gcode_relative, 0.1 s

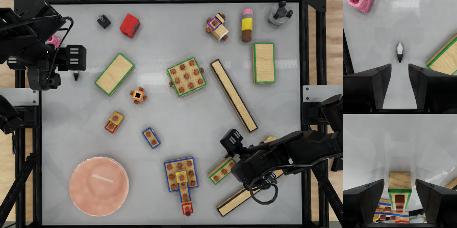R -153 -195 19, -33 38 -86, -76 -65 0, 48. L 148 305 98, 1 0 -100, -3 -100 0, 23. Camera -5 -6 716, 1 1 -100, -1 -100 -1

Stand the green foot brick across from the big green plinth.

T1 G91 G1 X-0.5 Y0.3 Z-0.2 A0.0 B0.0 C0.0 S47.1
T2 G91 G1 X0.0 Y0.0 Z0.0 A0.0 B0.0 C0.0 S24.3
